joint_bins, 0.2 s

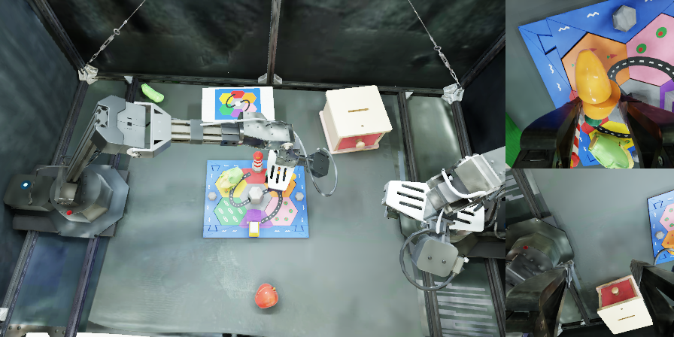R joints 23 -26 15 0 100 -51, -80 -267 281, 0 0 -100, 25 97 0, 59. L joints 10 36 -20 -1 74 17, 85 -31 59, 0 0 -100, -99 14 0, 37. Camera -271 19 890, 41 1 -91, 5 -100 1

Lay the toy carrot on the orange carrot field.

128 128 128 128 128 128 255 128 130 130 128 124 127 144
